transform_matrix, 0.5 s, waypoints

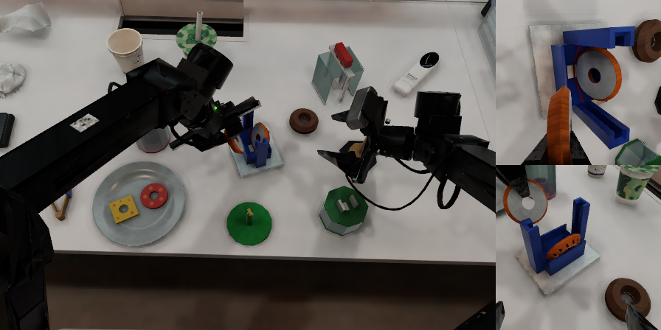R 398 -168 125, 37 83 -41, 92 -39 3, 81. L 398 21 113, 25 -34 -90, 27 -87 41, 13. Camera 8 -6 737, 47 -1 -88, 1 -100 2
right matrix: 0.133 0.921 0.366 0.398 0.391 -0.389 0.834 -0.168 0.911 0.032 -0.412 0.125; gripper: 0.081
left matrix: 0.928 0.271 0.254 0.398 0.349 -0.871 -0.345 0.021 0.128 0.409 -0.904 0.113; gripper: 0.013

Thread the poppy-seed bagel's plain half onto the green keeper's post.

right matrix: -0.089 0.995 0.054 0.333 0.323 -0.023 0.946 -0.126 0.942 0.102 -0.319 0.114; gripper: 0.082
left matrix: 0.952 0.069 0.300 0.341 0.261 -0.696 -0.669 0.017 0.162 0.715 -0.680 0.125; gripper: 0.008
